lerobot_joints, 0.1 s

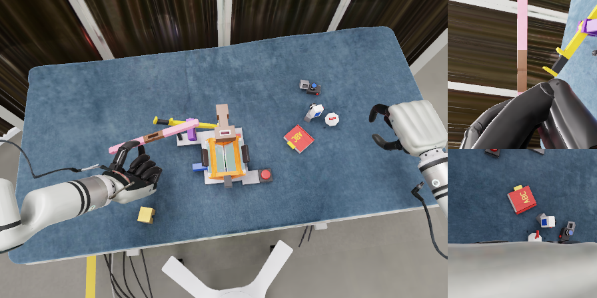R joints 17 -55 4 -111 -74 76 -23, 370 -361 177, 32 46 -83, 91 9 40, 26, tips -18 97 109, -35 119 134, -30 86 77, -42 86 60, -61 81 54. L joints -52 -51 -25 -119 122 -14 122, 404 157 187, 99 -13 -6, -9 -16 -98, 9, tips 8 95 105, 32 107 137, 31 83 84, 45 84 67, 61 81 58. Camera 147 10 760, 35 -5 -93, -14 -99 0
{"right_j1.pos": 16.6, "right_j2.pos": -55.4, "right_j3.pos": 4.3, "right_j4.pos": -110.5, "right_j5.pos": -74.4, "right_j6.pos": 76.2, "right_j7.pos": -22.6, "right_grip.pos": 25, "right_thumb_x.pos": -17.7, "right_thumb_y.pos": 96.6, "right_thumb_z.pos": 108.8, "right_index_x.pos": -35.0, "right_index_y.pos": 119.4, "right_index_z.pos": 134.2, "right_middle_x.pos": -30.1, "right_middle_y.pos": 86.3, "right_middle_z.pos": 77.4, "right_ring_x.pos": -42.1, "right_ring_y.pos": 85.6, "right_ring_z.pos": 60.0, "right_little_x.pos": -61.0, "right_little_y.pos": 80.6, "right_little_z.pos": 53.9, "left_j1.pos": -51.6, "left_j2.pos": -50.7, "left_j3.pos": -24.8, "left_j4.pos": -118.5, "left_j5.pos": 122.4, "left_j6.pos": -14.3, "left_j7.pos": 121.6, "left_grip.pos": 9, "left_thumb_x.pos": 7.6, "left_thumb_y.pos": 95.4, "left_thumb_z.pos": 105.2, "left_index_x.pos": 31.8, "left_index_y.pos": 107.5, "left_index_z.pos": 136.7, "left_middle_x.pos": 30.8, "left_middle_y.pos": 83.2, "left_middle_z.pos": 83.7, "left_ring_x.pos": 44.5, "left_ring_y.pos": 83.9, "left_ring_z.pos": 67.5, "left_little_x.pos": 60.9, "left_little_y.pos": 80.8, "left_little_z.pos": 57.7}

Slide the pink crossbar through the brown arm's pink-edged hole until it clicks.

{"right_j1.pos": 16.6, "right_j2.pos": -55.4, "right_j3.pos": 4.3, "right_j4.pos": -110.5, "right_j5.pos": -74.4, "right_j6.pos": 76.2, "right_j7.pos": -22.6, "right_grip.pos": 31, "right_thumb_x.pos": -17.5, "right_thumb_y.pos": 96.8, "right_thumb_z.pos": 108.4, "right_index_x.pos": -35.0, "right_index_y.pos": 118.6, "right_index_z.pos": 133.9, "right_middle_x.pos": -30.1, "right_middle_y.pos": 86.3, "right_middle_z.pos": 77.4, "right_ring_x.pos": -42.1, "right_ring_y.pos": 85.6, "right_ring_z.pos": 59.9, "right_little_x.pos": -61.0, "right_little_y.pos": 80.6, "right_little_z.pos": 53.9, "left_j1.pos": -49.9, "left_j2.pos": -52.3, "left_j3.pos": -28.6, "left_j4.pos": -122.3, "left_j5.pos": 132.1, "left_j6.pos": -23.3, "left_j7.pos": 121.6, "left_grip.pos": 0, "left_thumb_x.pos": 7.7, "left_thumb_y.pos": 95.4, "left_thumb_z.pos": 105.3, "left_index_x.pos": 31.8, "left_index_y.pos": 107.5, "left_index_z.pos": 136.7, "left_middle_x.pos": 30.8, "left_middle_y.pos": 83.2, "left_middle_z.pos": 83.7, "left_ring_x.pos": 44.5, "left_ring_y.pos": 83.9, "left_ring_z.pos": 67.5, "left_little_x.pos": 60.9, "left_little_y.pos": 80.8, "left_little_z.pos": 57.7}
